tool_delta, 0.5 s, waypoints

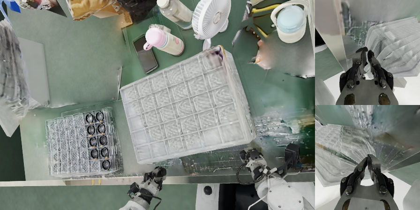R -140 865 -157, -47 76 44, 5 53 -85, 0. L -482 889 -273, 12 76 63, -45 -53 72, 0. Camera 945, -49 87 -1, 87 49 0

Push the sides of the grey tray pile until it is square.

R507517486500500500501 L505484486500500500500
